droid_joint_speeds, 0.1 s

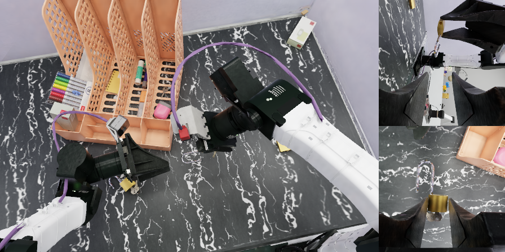R joints 26 101 88 -58 -37 -58, 308 -68 159, -2 65 -76, 100 2 -1, 31. L joints -17 105 38 59 66 -84, 282 37 149, 12 -99 -7, 4 -7 100, 34. Camera 146 -3 753, 34 -6 -94, -20 -98 -1

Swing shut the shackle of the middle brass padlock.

[-0.02, -0.02, -0.03, 0.04, 0.00, 0.03, 1.00, -0.02, 0.01, 0.04, -0.01, 0.00, -0.01, 0.61]
